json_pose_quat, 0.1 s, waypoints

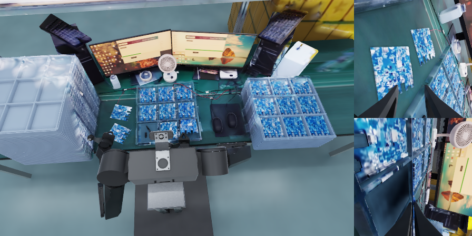R 284 -112 72, 94 -5 -34, 34 -1 94, 3. L 292 344 122, 79 2 -61, 55 -44 71, 35. Camera -198 -47 1250, 46 -2 -89, -7 -100 -1
{"right": {"position": [0.284, -0.112, 0.072], "rotation": [0.416, 0.591, 0.568, 0.393], "gripper": 0.003}, "left": {"position": [0.292, 0.344, 0.122], "rotation": [0.227, 0.760, 0.477, 0.379], "gripper": 0.035}}

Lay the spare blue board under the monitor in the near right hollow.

{"right": {"position": [0.283, -0.114, 0.061], "rotation": [0.419, 0.591, 0.570, 0.388], "gripper": 0.000}, "left": {"rotation": [0.229, 0.756, 0.480, 0.381], "gripper": 0.034}}
